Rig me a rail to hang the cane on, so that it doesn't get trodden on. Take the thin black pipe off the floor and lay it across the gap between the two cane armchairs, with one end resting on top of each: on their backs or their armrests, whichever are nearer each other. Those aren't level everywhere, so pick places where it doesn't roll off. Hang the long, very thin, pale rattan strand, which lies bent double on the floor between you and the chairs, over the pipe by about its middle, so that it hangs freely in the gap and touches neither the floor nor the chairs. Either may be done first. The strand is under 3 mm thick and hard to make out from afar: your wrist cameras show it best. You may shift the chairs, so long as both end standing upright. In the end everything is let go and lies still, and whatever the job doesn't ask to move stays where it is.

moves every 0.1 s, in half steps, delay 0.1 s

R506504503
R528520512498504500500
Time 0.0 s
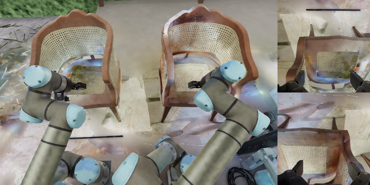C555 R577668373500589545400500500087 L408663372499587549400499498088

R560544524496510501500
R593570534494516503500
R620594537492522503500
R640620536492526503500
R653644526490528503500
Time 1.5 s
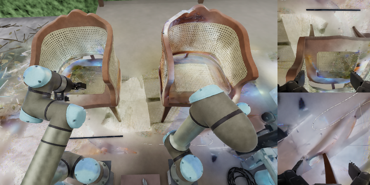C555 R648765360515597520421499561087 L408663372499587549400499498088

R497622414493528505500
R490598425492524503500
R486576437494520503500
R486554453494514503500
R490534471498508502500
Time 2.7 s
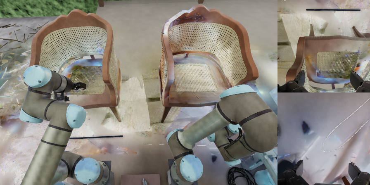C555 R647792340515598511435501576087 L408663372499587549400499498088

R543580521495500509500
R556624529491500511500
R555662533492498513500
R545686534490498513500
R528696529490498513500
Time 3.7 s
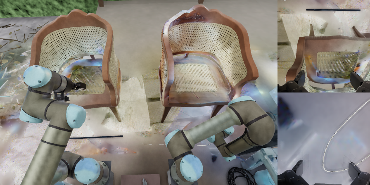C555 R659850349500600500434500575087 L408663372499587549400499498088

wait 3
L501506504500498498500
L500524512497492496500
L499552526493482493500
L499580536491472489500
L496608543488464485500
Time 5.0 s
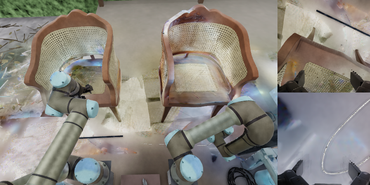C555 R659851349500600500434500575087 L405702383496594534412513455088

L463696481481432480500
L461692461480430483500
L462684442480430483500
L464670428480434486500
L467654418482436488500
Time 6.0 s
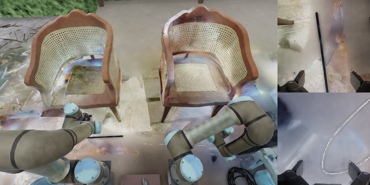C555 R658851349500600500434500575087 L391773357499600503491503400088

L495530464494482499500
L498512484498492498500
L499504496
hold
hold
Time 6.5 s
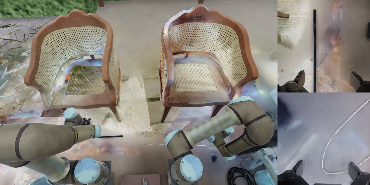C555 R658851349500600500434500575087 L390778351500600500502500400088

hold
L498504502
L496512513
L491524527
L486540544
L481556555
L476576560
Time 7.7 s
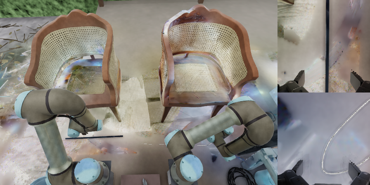C555 R658851349500600500434500575087 L381807369500600500502500400088

L465650507
L469646494
L474638483
L481624476
L484604474
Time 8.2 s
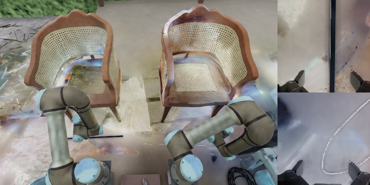C555 R658851349500600500434500575087 L374839369500600500502500400088

L489578477
L494548485
L497522492
L500506498
hold
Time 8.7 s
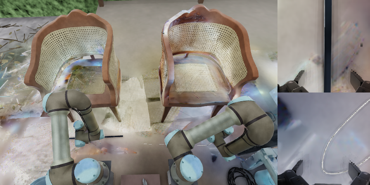C555 R658851349500600500434500575087 L373853365500600500502500400088

hold
hold
R500502500500500500460 L500500500500500500460
R500504500500500500460 L500500502500500500460
R500506500500502500460 L500500502500500500460
R500506500500502500460 L500500500500500500460
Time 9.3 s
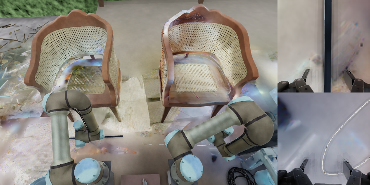C555 R658851349499600500434500575062 L372853365500600500502500400062

R498506500500502500460 L500500500500500500460
R500506500500500498470 L500500500500500500460
R500504500500502498485 L500502500500500500471
R500504500 L500502500500500500485
R500504500 L500500500500500500485
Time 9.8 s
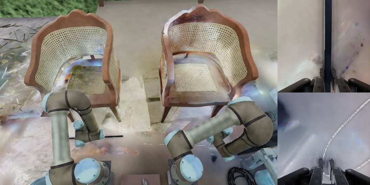C555 R658852349500600500435500576014 L372853365500600500502500400016

R500506500 L500500500500500500485
R502506500
R500504500
R500504500
hold
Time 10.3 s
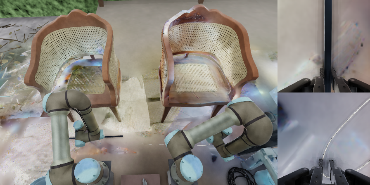C555 R658854349500600500436500576014 L372853365500600500502500400016

hold
R500500500
R500500500
hold
hold
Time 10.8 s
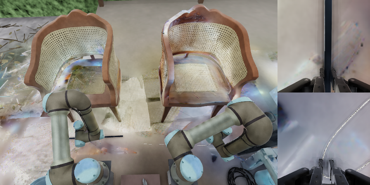C555 R658854349500600500436500576014 L372853365500600500502500400016

hold
hold
hold
R500502500
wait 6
L498494502
L493476507502500500490
L484448516506500497490
L473418522509498495490
L463394525513498494490
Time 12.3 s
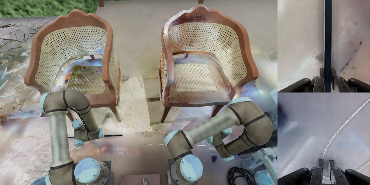C555 R657854349500600500436500576014 L371848367501600502502502400016

L456372520516498496490
L453354514518500496490
L450338503518500496490
L450330490520498495490
L450326474522498497490
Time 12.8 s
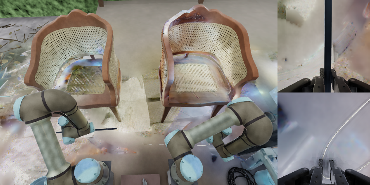C555 R657854349500600500436500576014 L361817370505599514503514401016

L456328459524498499490
L463332446524500501490
L472340437523500503490
L481354432523500505490
L490368427521500505490
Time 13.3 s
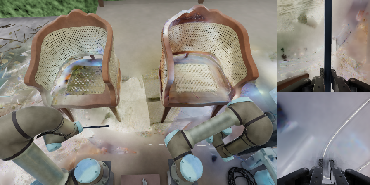C555 R657854349500600500436500576014 L353779359505595532504532405016

L499386428519500506490
L503402431517500506490
L506422439515500506490
L507440449513500506490
L507458463509500505490
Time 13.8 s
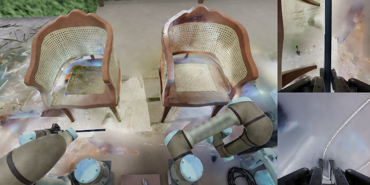C555 R657854349500600500436500576014 L353755344501589545503545411016

L505476477506500503490
L503490490
L499498496
hold
hold
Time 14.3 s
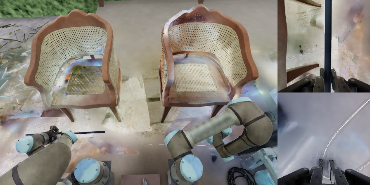C555 R657854349500600500436500576014 L353751340500588548502548412016

hold
L498488512
L498458547501500504490
L501412597501502506490
L517360641505502509490
L544310668509502509490
L583264669515500508490
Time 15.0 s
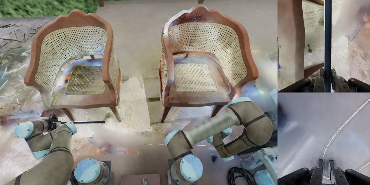C555 R657854349500600500436500576014 L355734358497587549499549413016

L564336607511500505490
L588320583514500502490
L613292564516500500490
L602306557516502500490
L597320519516500498490
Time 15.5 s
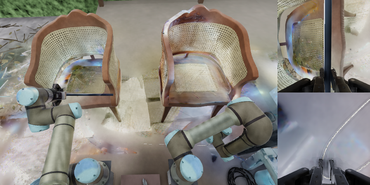C555 R657854349500600500436500576014 L376687383495580559497559419016

L600318493518500496490
L624268478525502491490
L586330462519502491490
L550394467511500492490
L520454483
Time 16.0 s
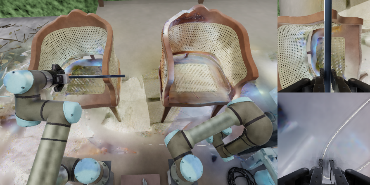C555 R657854349500600500436500576014 L397647380499572570500570428016

L503488496
hold
hold
hold
R500502500500500502486
R500502500500500502486
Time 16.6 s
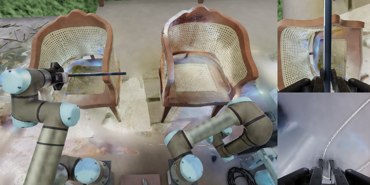C555 R657854349500600500436500576013 L399644379499571570501570429016

R500500500500500500488
R500500500
hold
R496498499
R504492503
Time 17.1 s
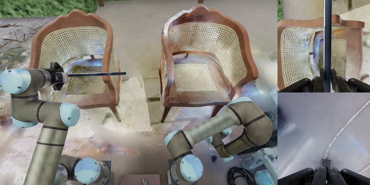C555 R656854349500600500436500576001 L399643379499571570501570429016

R507478509500498502499
R510456517500496502499
R514430526503492504499
R513406535503492504499
R509384539503490506499
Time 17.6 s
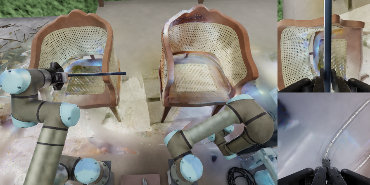C555 R658845352498600500433498575001 L399643379499571570501570429016

R502364544503488508499
R492346543505486507499
R480330545505484507499
R463318539505484507499
R444308536505482509499
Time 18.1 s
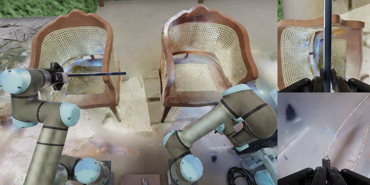C555 R656812362492600503427492567001 L399643379499571570501570429016

R425304526505482509499
R406304518506482511499
R388308509506482511499
R370314497506482511499
R357324485505482509499
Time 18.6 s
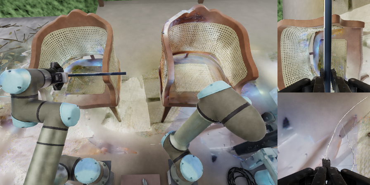C555 R635769366482598505419483556001 L399643379499571570501570429016

R347338472505482509499
R342354462505484509499
R339372455505484509499
R340392448505484509499
R343410444505484509499
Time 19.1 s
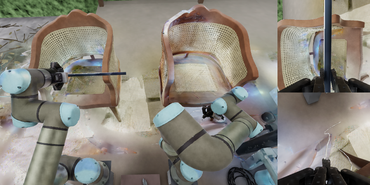C555 R600735359474596506414474544001 L399643379499571570501570429016

R353426443505486509499
R365440443505488507499
R382456445503490506499
R399468451503492506499
R418478460503494506499
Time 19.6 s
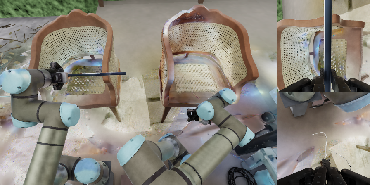C555 R569720346468594506412468535001 L399643379499571570501570429016

R440484470503494504499
R463492481
R485496492
R496500499
hold
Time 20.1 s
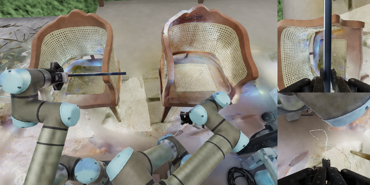C555 R559717341466594506412466532001 L399643379499571570501570429016

hold
hold
hold
R499492504
R496472515502498502499
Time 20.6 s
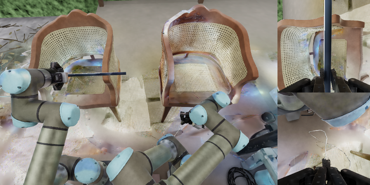C555 R559717341466594506412466532001 L399643379499571570501570429016

R492442531502496502499
R484414550504492503499
R472390566504490503499
R460370580507488505499
R445356588507488505499
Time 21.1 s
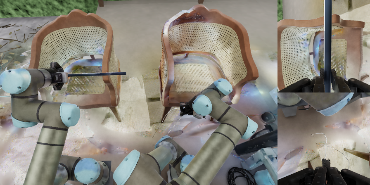C555 R555700351463593507411463526001 L399643379499571570501570429016

R428348594507486507499
R410346595507484509499
R393346593506482511499
R380352582504482512499
R370360572504482512499
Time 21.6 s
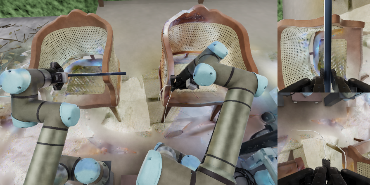C555 R536666372456590507411456513001 L399643379499571570501570429016

R366374556502484512499
R369388544502486512499
R377406530500486512499
R393424518499488510499
R419446511499490508499
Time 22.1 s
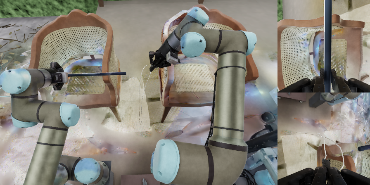C555 R507639383448585502415448502001 L399643379499571570501570429016

R450466505499496504499
R478486501
R494496499
hold
hold
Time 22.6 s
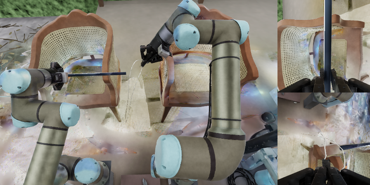C555 R498634384445584500416445500001 L399643379499571570501570429016

hold
hold
L506502503
L524504511498500498490
L550510524494500497490
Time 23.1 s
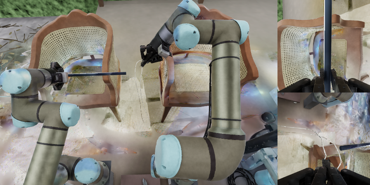C555 R498634384445584500416445500001 L399643379499571570501570429016

L577514534490498497490
L600514539490498497490
L622514538492498499490
L638510534494498501490
L653506528
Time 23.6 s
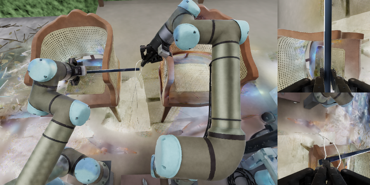C555 R498634384445584500416445500001 L419647387500576565503565424016

L660498519
L661496509503500504490
L655488498506502503490
L644486489510504503490
L623484484512504500490
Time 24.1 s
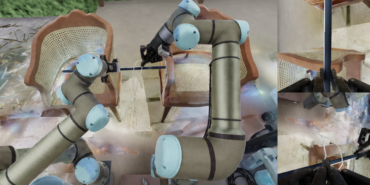C555 R498634384445584500416445500001 L455646389498575567502567425016

L597488483510502501490
L559490486506502499490
L527496492
L506498497
hold
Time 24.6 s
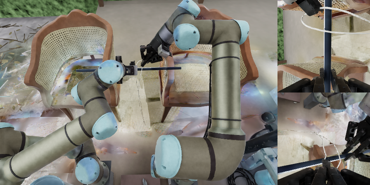C555 R498634384445584500416445500001 L471644387499571571500571429016

hold
hold
hold
hold
hold
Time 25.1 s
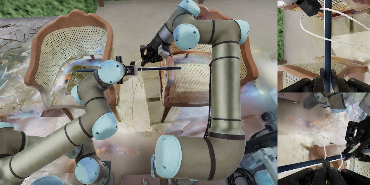C555 R498634384445584500416445500001 L471644387499571571500571429016

hold
hold
hold
hold
hold
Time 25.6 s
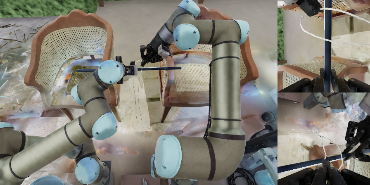C555 R498634384445584500416445500001 L471644387499571571500571429016

hold
hold
hold
hold
hold
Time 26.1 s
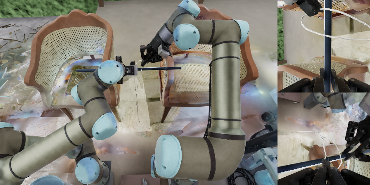C555 R498634384445584500416445500001 L471644387499571571500571429016

hold
hold
hold
hold
hold
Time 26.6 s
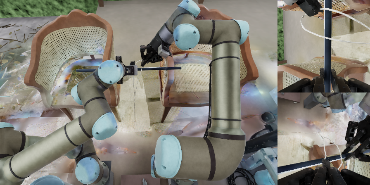C555 R498634384445584500416445500001 L471644387499571571500571429016

hold
hold
hold
hold
hold
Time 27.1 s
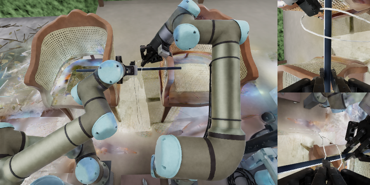C555 R498634384445584500416445500001 L471644387499571571500571429016

hold
hold
hold
hold
hold
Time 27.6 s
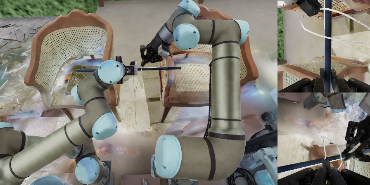C555 R498634384445584500416445500001 L471644387499571571500571429016

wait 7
L488502504
L458504505496498501490
L414508509494498501490
L374510508492498499490
L347510502494498499490
L333506490
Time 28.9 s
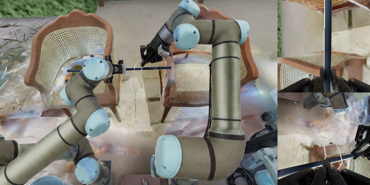C555 R498634384445584500416445500001 L455645388499573568501568427016

L331502476
L340500467502502500490
L359498458504502499490
L383496457506502501490
L412494461506502501490
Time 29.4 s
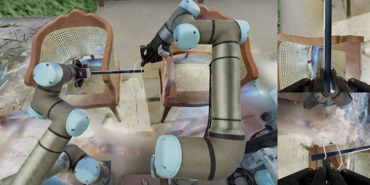C555 R498634384445584500416445500001 L419644382499573569501569427016

L446496475
L476500489
L494502497
L500502500
hold
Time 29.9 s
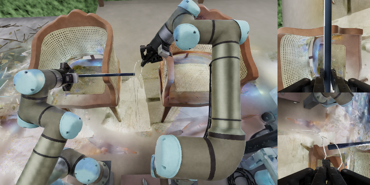C555 R498634384445584500416445500001 L410643377500571570500570429016

hold
R500500500524462499499
R500500500548426500499
R500500500567398501499
R500500502565400502499
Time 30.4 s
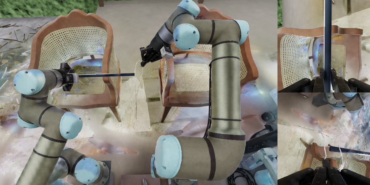C555 R498634384446584499421449466001 L410644377500571570500570429016

R502500502565400502499
R502500502564400500499
R502500502566400499499
R500500502566400499499
R500500502565400502499
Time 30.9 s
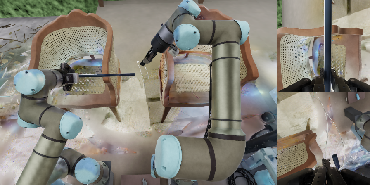C555 R498633384446584500478486403001 L410644377500571570500570429016

R500500500565398502499
R500500502540436501499
R502502502518474500499
R503500504
R500502502
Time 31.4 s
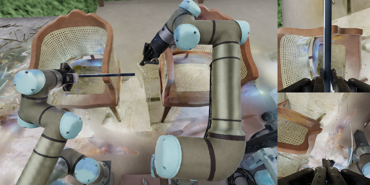C555 R498633384446584500530519406001 L410644377500571570500570429016

hold
hold
hold
hold
hold
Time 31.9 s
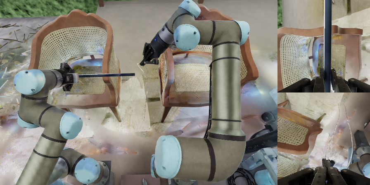C555 R498634384446584500529519406001 L410644377500571570500570429016

hold
hold
hold
hold
hold
